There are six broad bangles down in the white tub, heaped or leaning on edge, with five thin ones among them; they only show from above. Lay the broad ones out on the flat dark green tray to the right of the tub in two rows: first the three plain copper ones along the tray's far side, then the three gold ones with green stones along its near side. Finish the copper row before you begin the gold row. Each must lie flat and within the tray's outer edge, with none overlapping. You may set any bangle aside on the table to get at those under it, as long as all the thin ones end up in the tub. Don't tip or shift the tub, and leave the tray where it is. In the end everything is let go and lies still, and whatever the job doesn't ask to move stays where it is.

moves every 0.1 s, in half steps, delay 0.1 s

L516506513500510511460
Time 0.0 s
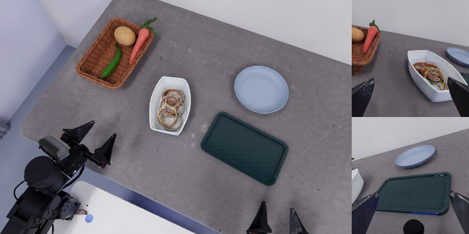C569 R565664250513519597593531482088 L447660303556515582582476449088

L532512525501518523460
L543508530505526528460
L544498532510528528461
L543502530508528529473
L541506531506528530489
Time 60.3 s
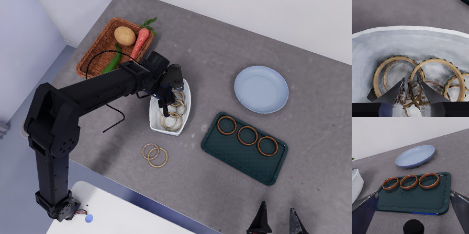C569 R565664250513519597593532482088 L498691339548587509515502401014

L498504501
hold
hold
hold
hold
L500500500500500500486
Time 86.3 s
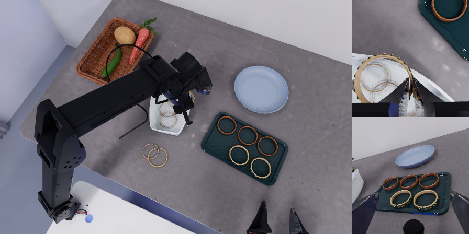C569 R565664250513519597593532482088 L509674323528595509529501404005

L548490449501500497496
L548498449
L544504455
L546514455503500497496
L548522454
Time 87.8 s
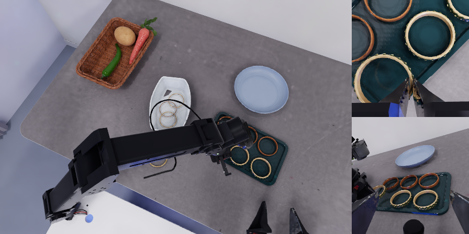C569 R565664250513519597593532482088 L535692292531595509527500404005

L503526503
L507508506503500497514
L507502506503500497510
L504500505501500497506
hold
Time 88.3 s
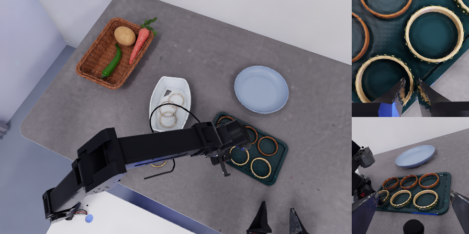C569 R565664250513519597593532482088 L536695292531595509527500404014

hold
hold
L500482500
L497462499
L478444498497500503500
L459436495492500506500
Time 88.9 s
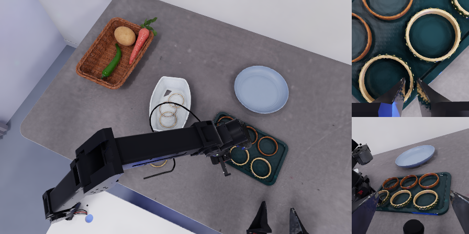C569 R565664250513519597593532482088 L535690292531595509527500404014

L466460497492500506500
L484486498
L496500495
L498500494
L498500496
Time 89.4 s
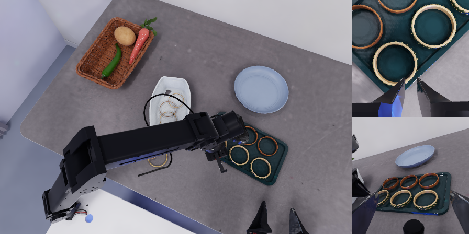C569 R565664250513519597593532482088 L530685293529595507529498404014

L500500496
hold
hold
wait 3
L492498501
L472496505
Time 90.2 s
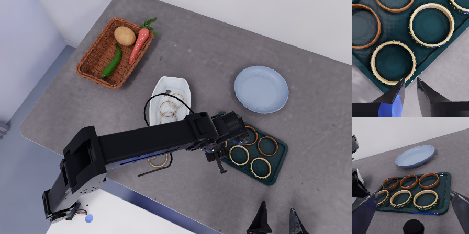C569 R565664250513519597593532482088 L530685292529596506527498404014

L446490510499502503500
L422482515
L398484515498500501500
L383488506496500502500
L377494497496502502500
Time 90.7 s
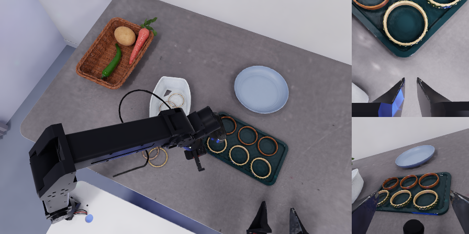C569 R565664250513519597593532482088 L508683293525597503527496404014

L375500487496502502500
L380508479496502500500
L393514473496502500500
L411514474
L434512478497502497500
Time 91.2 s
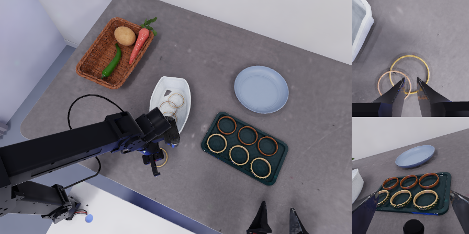C569 R565664250513519597593532482088 L480685288523597499527493404014

L462508486
L487502495
hold
hold
hold
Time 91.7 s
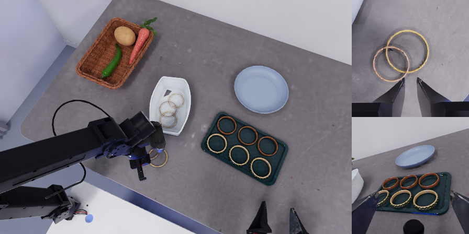C569 R565664250513519597593532482088 L475686286524597498526492404014

hold
hold
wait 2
L507516501
L514528503
L517532504
